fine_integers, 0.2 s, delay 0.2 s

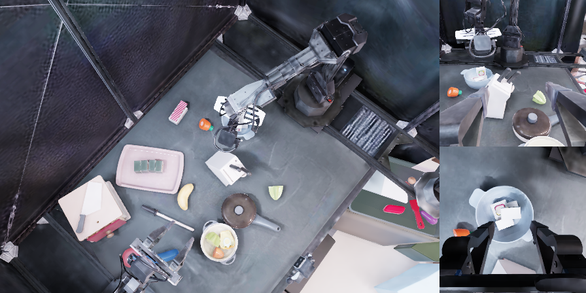R 128 -232 141, 6 -26 -96, -95 -31 3, 47. L 7 173 281, 2 -100 -1, -100 -2 9, 59. Camera -121 151 1301, 19 -21 -96, -75 -66 -1
12792,-23232,14150,23877,-17340,2959,4662,725,17312,28140,12692,-11369,11580,5860

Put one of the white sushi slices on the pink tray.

13061,-24597,11559,23891,-16402,3998,4632,725,17312,28141,12690,-11352,11588,5860
